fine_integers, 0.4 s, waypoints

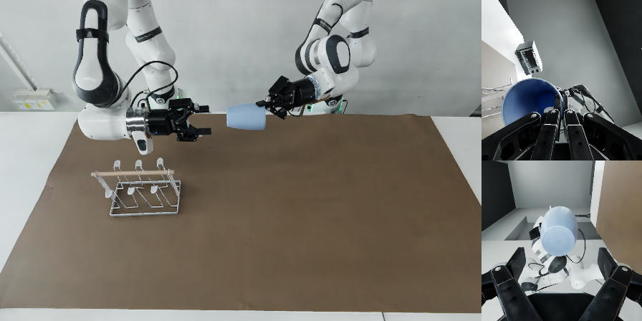R 505 -119 323, -7 100 0, -1 0 -100, 86. L 483 22 363, 49 -87 9, -26 -5 96, 5. Camera 1051 -44 883, -59 1 -81, 0 100 2
50488,-11934,32339,-15716,-470,601,8573,48308,2204,36281,14993,1937,6140,530

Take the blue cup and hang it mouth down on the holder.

49757,-5071,32477,-16205,-489,503,8597,48527,2106,36428,14971,1945,6149,6
